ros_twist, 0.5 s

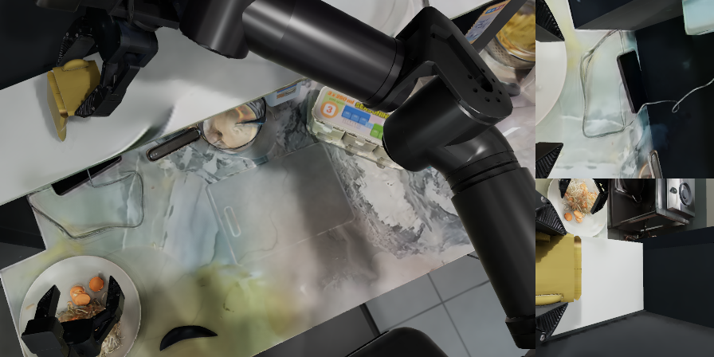R 570 158 436, 3 74 -68, 100 -3 1, 73. L 376 341 109, 79 -19 -58, -25 -97 -2, 103. Camera 215 20 1021, 21 -10 -97, -41 -91 0

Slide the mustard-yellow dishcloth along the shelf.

right_twist: {linear: {x: -0.005, y: -0.161, z: -0.083}, angular: {x: 0.00, y: 0.00, z: 0.00}}
right_gripper: {position: 0.066}
left_twist: {linear: {x: 0.000, y: 0.000, z: 0.000}, angular: {x: 0.00, y: 0.00, z: 0.00}}
left_gripper: {position: 0.103}
